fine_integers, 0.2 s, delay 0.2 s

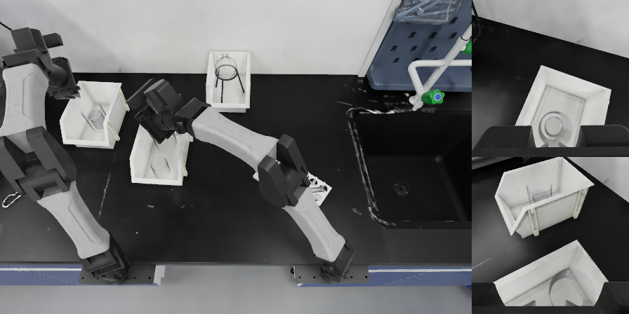R 367 202 126, 41 66 -63, 85 -53 0, 36. L 465 450 180, 61 15 -78, 29 -96 4, 12. Camera -141 -31 827, 52 0 -86, 0 -100 0
36665,20155,12648,-21950,-12157,-10511,3606,46498,45016,17991,-28718,-4459,-10294,1248

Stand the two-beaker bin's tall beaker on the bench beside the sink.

36690,20142,11699,-22086,-12207,-10330,3700,46473,44917,17554,-28827,-4490,-10103,1341
